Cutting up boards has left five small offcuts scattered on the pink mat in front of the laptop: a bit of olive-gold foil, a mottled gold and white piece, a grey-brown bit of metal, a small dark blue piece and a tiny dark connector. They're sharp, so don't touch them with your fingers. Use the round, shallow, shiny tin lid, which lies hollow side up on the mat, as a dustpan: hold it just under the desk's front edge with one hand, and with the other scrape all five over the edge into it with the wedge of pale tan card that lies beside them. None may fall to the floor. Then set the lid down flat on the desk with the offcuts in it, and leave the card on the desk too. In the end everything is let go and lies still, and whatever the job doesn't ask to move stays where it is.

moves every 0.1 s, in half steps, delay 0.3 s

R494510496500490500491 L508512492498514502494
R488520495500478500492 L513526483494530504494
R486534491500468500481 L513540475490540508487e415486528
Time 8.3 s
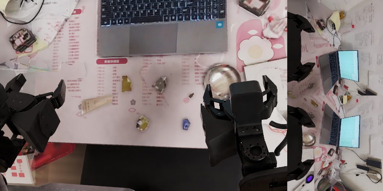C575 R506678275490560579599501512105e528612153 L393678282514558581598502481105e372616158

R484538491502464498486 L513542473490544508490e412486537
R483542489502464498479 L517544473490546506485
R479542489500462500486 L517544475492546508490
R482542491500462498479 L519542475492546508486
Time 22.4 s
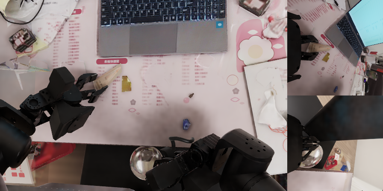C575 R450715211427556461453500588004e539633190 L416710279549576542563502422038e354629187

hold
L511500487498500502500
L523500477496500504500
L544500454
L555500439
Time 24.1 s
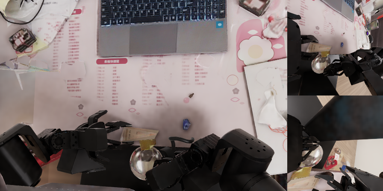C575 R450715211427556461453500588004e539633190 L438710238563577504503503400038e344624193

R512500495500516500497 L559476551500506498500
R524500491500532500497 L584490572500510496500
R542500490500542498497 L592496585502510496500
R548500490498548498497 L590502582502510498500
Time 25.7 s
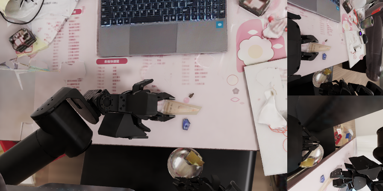C575 R468715211422557527533500594004e544615165 L467710260565576497492503400038e368641211

R502500504
R502500504
R502500504
R502500504
R502500504
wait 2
R502500500 L499500490
R502500494 L501496482498500502500
R510500496 L500498460
R520500495 L501498446
R516502495 L499500404
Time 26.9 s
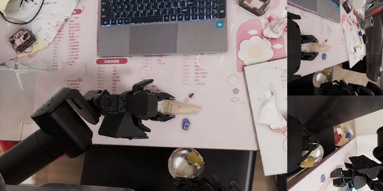C575 R469715211422557528534500594004e544615165 L467710259565576497493503400038e368640210

R506502496 L498496374500502500500
L501492394
L501488440
L502476504
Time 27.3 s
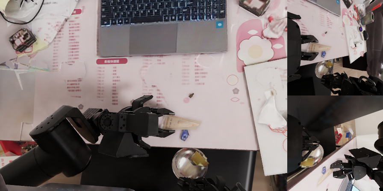C575 R471715211423557529534500594004e545614165 L467710242564577498493504400038e365639202

L504470532
R510500496 L510476586
R522500497 L514490623
R518502497 L509498644
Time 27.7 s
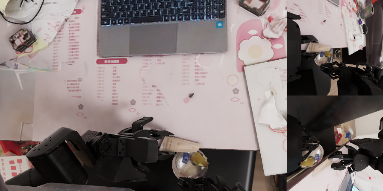C575 R471715211423557529534500594004e545614165 L467707237564577496491501400038e364638200

R508502496 L507500640502500500500
L508500624
L505502608
L503518562
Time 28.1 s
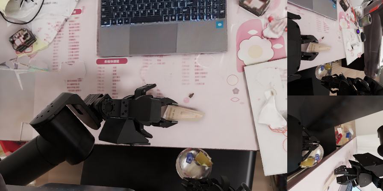C575 R474715211422557528534500594004e546614166 L470706259564576495491502400038e369641210

L497530526
L496528502
L498514502
L502504504
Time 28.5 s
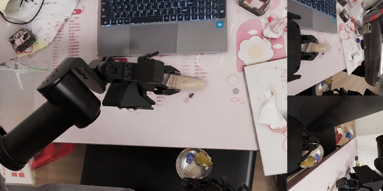C575 R474715211422556528534500594004e546614166 L471708276565576496491503400038e375642222

hold
L496502502
L496502500
L496502500
